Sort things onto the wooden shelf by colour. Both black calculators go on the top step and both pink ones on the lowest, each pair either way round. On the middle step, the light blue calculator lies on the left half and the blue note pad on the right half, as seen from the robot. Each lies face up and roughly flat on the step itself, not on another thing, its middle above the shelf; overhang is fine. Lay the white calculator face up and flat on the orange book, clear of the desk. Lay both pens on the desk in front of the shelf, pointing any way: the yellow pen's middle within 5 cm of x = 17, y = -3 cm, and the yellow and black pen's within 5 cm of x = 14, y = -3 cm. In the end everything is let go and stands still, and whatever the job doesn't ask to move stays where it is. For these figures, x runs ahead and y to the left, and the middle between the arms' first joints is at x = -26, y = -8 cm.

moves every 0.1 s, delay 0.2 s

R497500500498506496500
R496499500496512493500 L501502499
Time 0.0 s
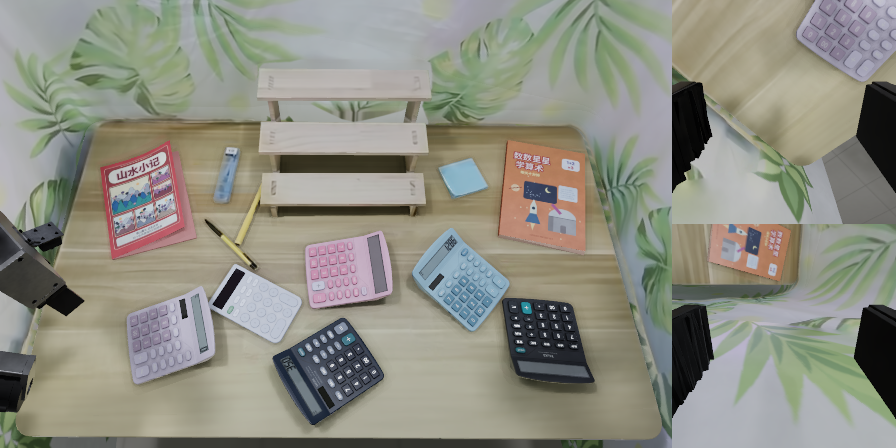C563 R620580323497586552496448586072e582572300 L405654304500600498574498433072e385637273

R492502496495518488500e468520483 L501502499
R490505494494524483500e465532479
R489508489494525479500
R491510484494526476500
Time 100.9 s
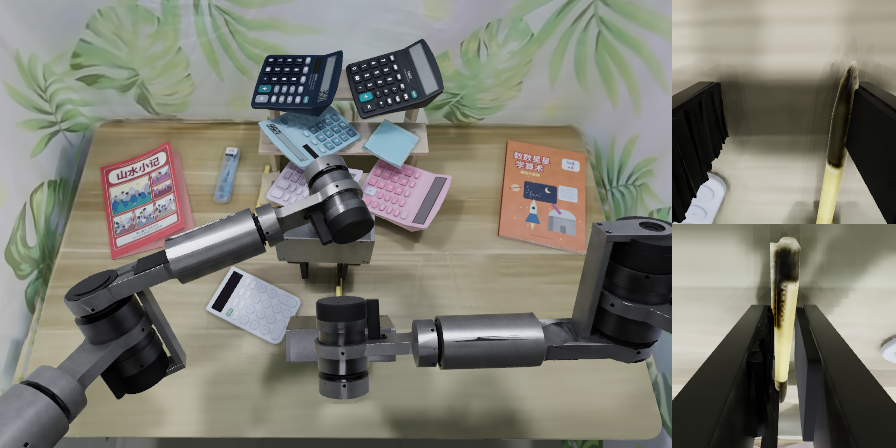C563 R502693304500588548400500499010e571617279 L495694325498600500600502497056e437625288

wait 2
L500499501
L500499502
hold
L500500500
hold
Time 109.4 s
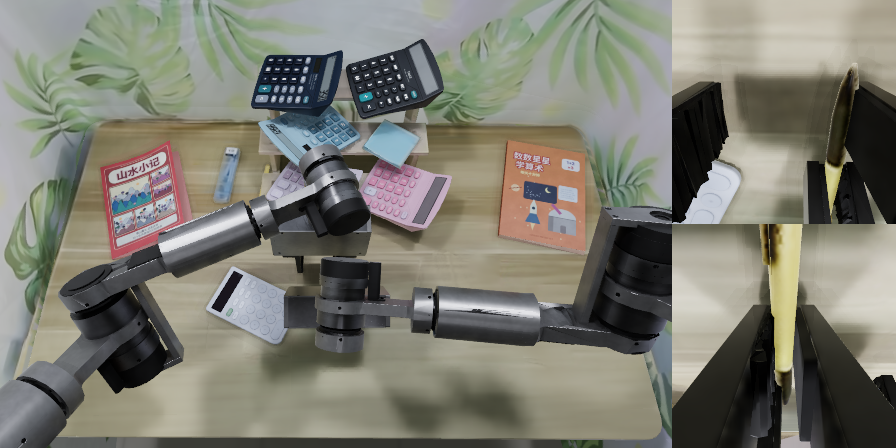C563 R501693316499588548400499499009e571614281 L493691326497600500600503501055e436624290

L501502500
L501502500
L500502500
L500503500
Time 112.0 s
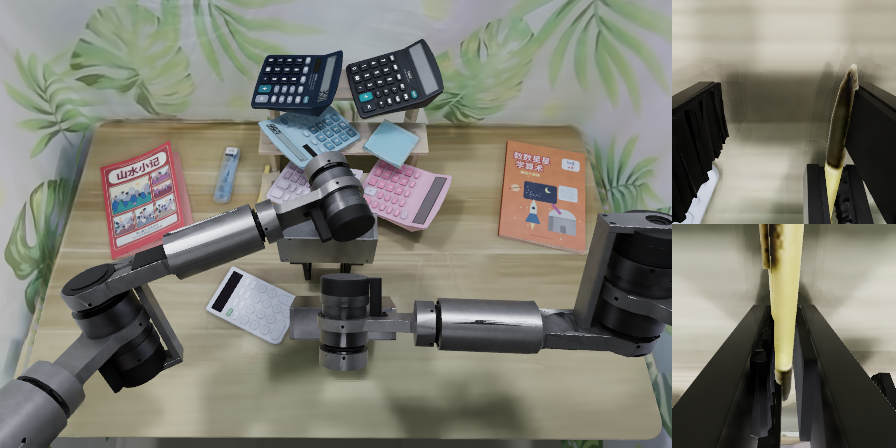C563 R504694312502587549400501501009e572615280 L497693324499600498600501498055e436624290

R500500500500500500492 L498500503
R500500500 L498500504
R499500496 L498500504
R499500497 L498500503
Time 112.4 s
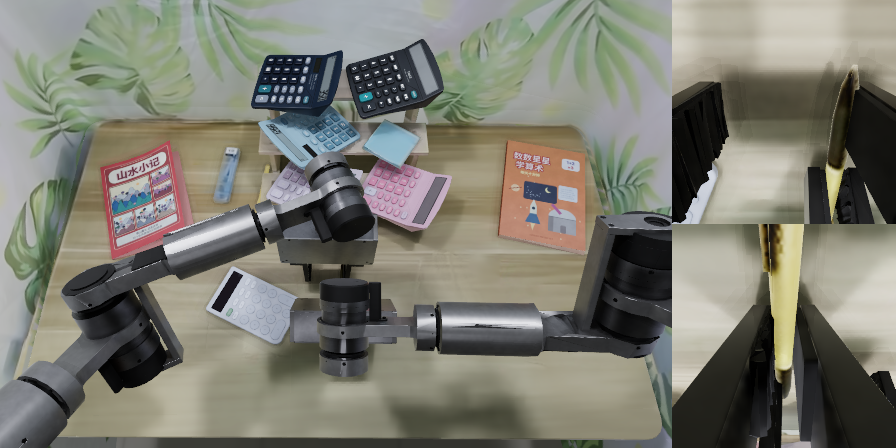C563 R504694312502587550400501502009e572616280 L497693323499600498600501498055e436624290

R498500497 L498500503
R498500497 L498500503
R499500497 L498500503
R499500497 L498500503
R498500496 L498500504
R498500497 L499500504
R499501497 L498500503
R498500497 L498500503
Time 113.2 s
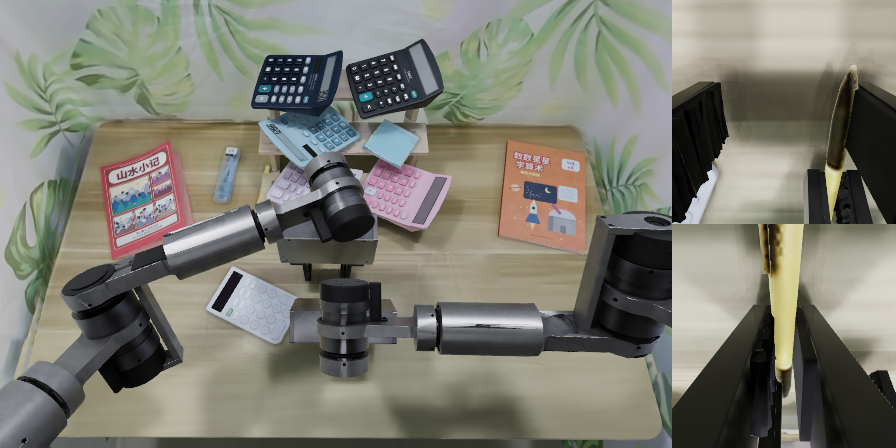C563 R504694312502587550400501502009e572616280 L497693323499600498600501498055e436624290

R498500497 L499500503
R499500497 L498500503
R499499501 L498500503
R498499505 L499500503
R497499505 L499500503
R498499505 L498500503
R499499505 L499500502
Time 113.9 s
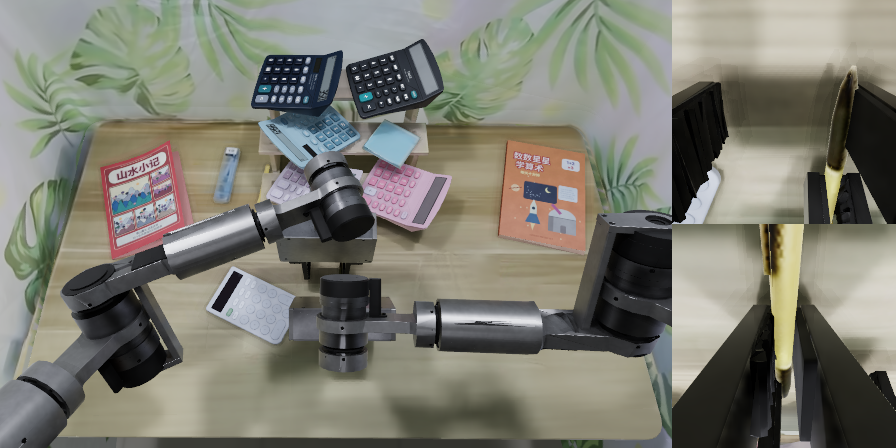C563 R503694312501587549400501501009e572615280 L496693324499600499600501498056e436624290

R499500505
R499500504
R499500501500500500514
R500500500500500500512
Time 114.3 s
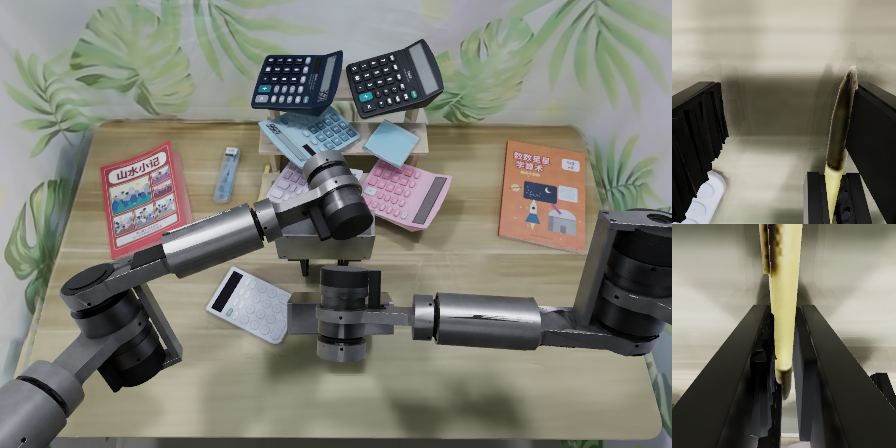C563 R503694314501588548400501500009e571615280 L495693326498600500600502499055e436624290

hold
hold
hold
hold
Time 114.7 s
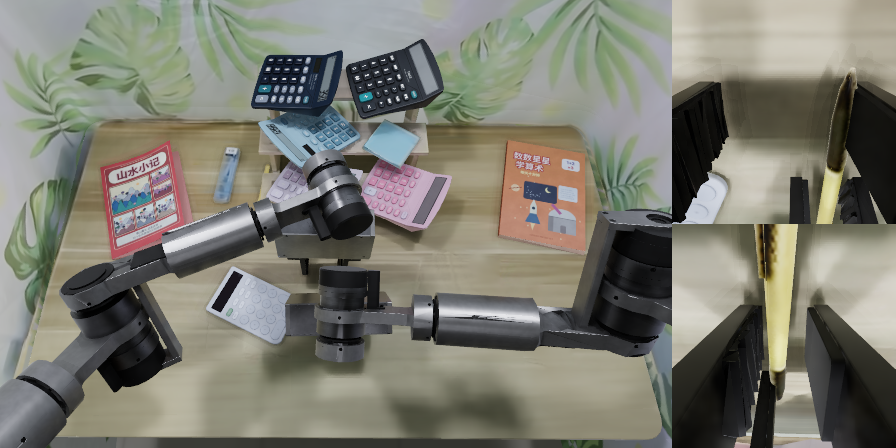C563 R502694314500588548400501498021e571614280 L495693326498600500600502498055e436624290

R499494503
R499489506
R499488507
R500489506
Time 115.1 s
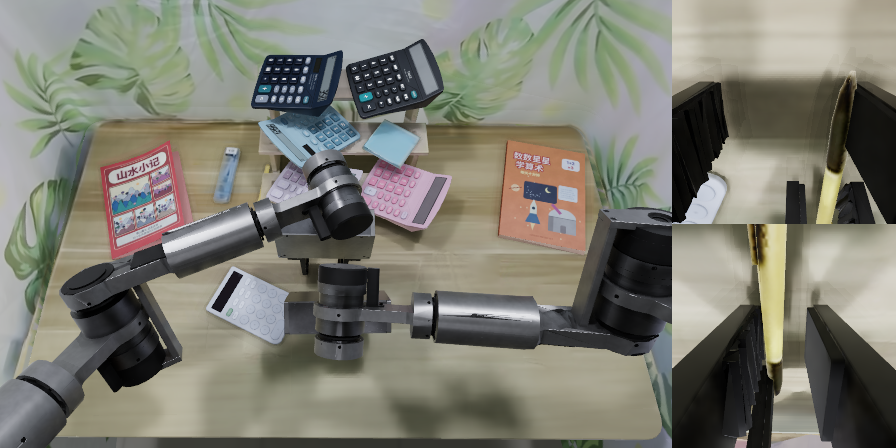C563 R501692314500588548400501499021e571614281 L496693326499600500600501499055e436624290

R500494503500500500479
R500499501500500500479
hold
hold
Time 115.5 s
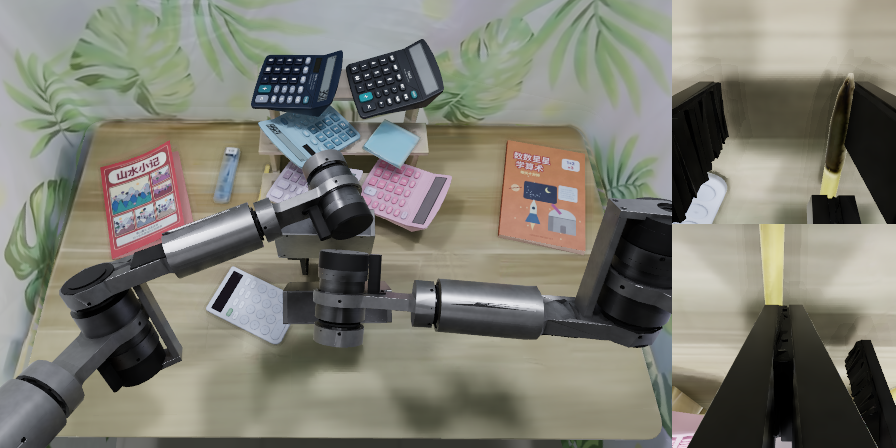C563 R501689316500588548400501499000e571612282 L496693326498600500600502499055e436624290

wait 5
R501500501
R502501501
R502502502
R502503501
R502502501
R502502501
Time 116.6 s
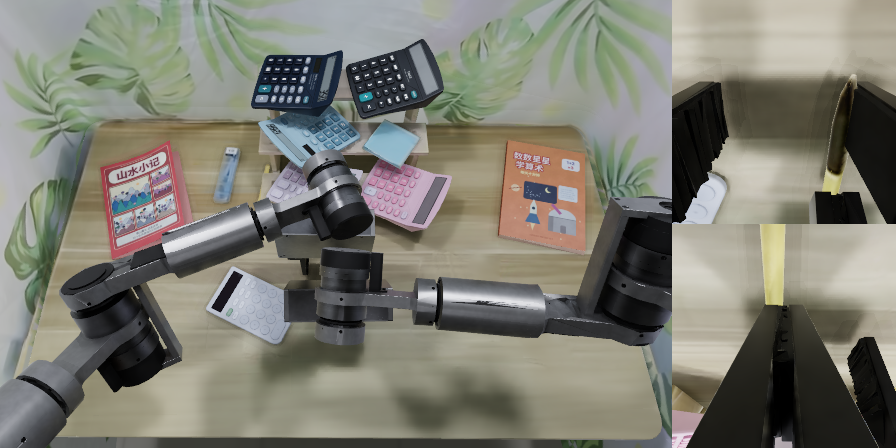C563 R502689317500588548400501499000e571612282 L496693326499600500600501499055e436624290

R501502501
R500502500
R500502500
R500502500
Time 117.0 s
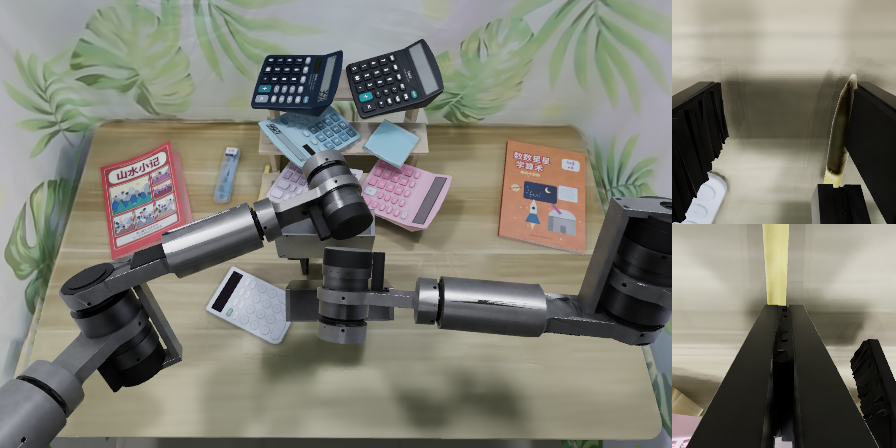C563 R502689317500588548400500499000e572612282 L496693326499600500600501499055e436624290

R500502500
hold
R501501500
R501502500
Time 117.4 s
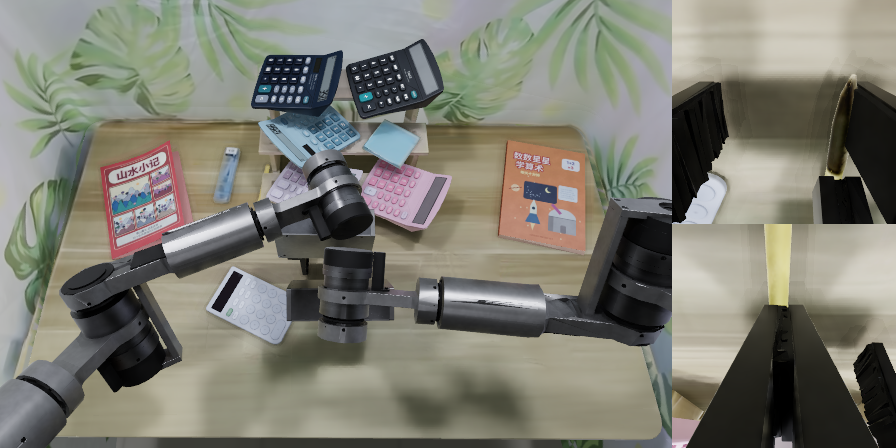C563 R502690317500588548400500500000e572613282 L496693326498600500600502499055e436624290

hold
hold
R500501500
hold
